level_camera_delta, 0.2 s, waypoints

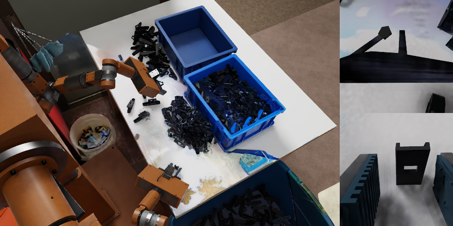R 15 968 339, 36 62 70, 88 0 -47, 29. L -50 907 687, 53 80 29, 46 2 -89, 76. Camera 988, 0 86 52, 100 0 0

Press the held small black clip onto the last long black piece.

R500500500500499500477 L491498490507505491484
